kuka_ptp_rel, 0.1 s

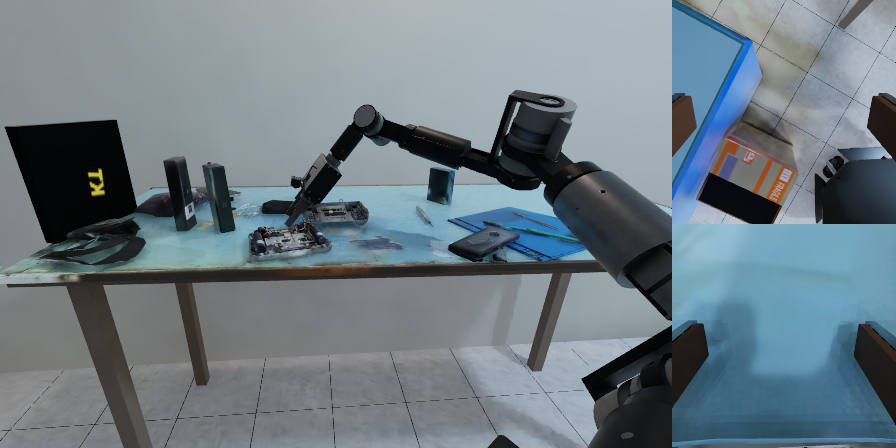R joints 23 61 -15 -44 134 75 -47, 772 -374 21, 31 54 -79, 87 -50 0, 62. L joints -37 70 -37 -70 -96 135 -57, 538 428 217, 31 -2 -95, -4 -100 1, 74. Torso joints 254. Base. Head -36 22. Camera 110 -26 291, 75 -55 -37, -59 -81 0

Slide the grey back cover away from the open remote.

R: PTP_REL {A1 0.15, A2 -0.66, A3 -0.11, A4 -0.34, A5 0.00, A6 0.15, A7 -0.01}
R: GRIP(61.9)
